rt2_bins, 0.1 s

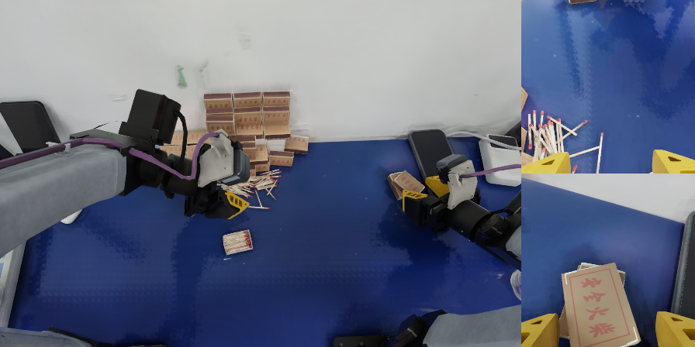R 286 -332 35, 79 35 -51, 42 -91 3, 50. L 260 10 102, -2 -83 -55, -100 1 2, 39. Camera 30 -2 604, 46 -4 -89, -4 -100 2

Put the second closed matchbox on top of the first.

0 127 127 136 126 126 128 117 128 128 128 128 128 128 146
